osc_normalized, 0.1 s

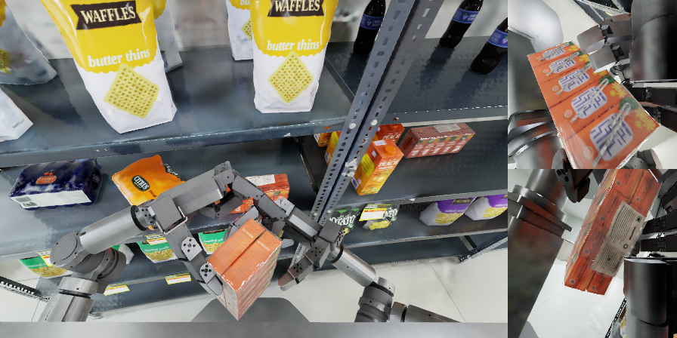R 209 -33 215, -78 61 -9, -60 -71 36, 105, tips -105 -22 158, -167 -134 149, -146 -157 150, -51 -80 44, -35 -101 42. L 203 17 306, -60 -50 -62, 76 -61 -24, 70, tips -103 7 160, -143 125 139, -109 133 144, -47 83 41, -29 104 41. Base. Head 0 50. Camera 37 -3 706, 65 -1 -76, 0 -100 1

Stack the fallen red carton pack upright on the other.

[-0.042, 0.031, 0.002, 0.000, 0.000, 0.000, -0.27, 0.000, 0.000, 0.000, 0.000, 0.000, 0.000, 0.000, 0.000, 0.000, 0.000, 0.000, 0.000, 0.000, 0.000, 0.000, 0.000, 0.000, 0.000, 0.000, 0.000, 0.000, 0.46, 0.000, 0.000, 0.000, 0.000, 0.000, 0.000, 0.000, 0.000, 0.000, 0.000, 0.000, 0.000, 0.000, 0.000, 0.000, 0.000, 0.000, 0.000, 0.000, 0.000]
